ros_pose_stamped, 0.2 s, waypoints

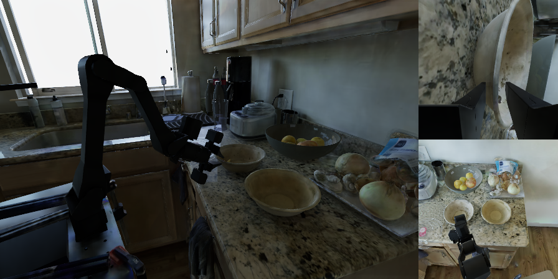R 433 50 61, 86 6 -50, 50 4 87, 20. Camera 30 -482 397, 52 78 -36, 82 -57 -3
pose: {position: {x: 0.4332, y: 0.0498, z: 0.0611}, orientation: {x: 0.588, y: 0.635, z: 0.364, w: 0.343}}
gripper: {position: 0.0200}

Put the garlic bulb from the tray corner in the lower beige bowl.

pose: {position: {x: 0.4327, y: 0.0493, z: 0.0617}, orientation: {x: 0.588, y: 0.635, z: 0.366, w: 0.344}}
gripper: {position: 0.0202}
